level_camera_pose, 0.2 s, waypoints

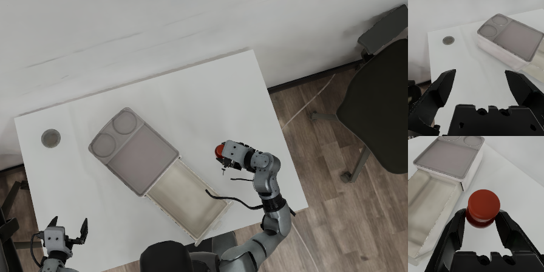R 43 1178 153, -72 64 28, 37 1 93, 42. L -399 1145 -53, 7 57 82, 100 -1 -7, 82. Camera 1328, -1 99 17, 100 1 0
R511794288428564528537501593042 L400786237507557582600499493082

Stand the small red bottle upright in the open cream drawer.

R499794277424564511516502599000
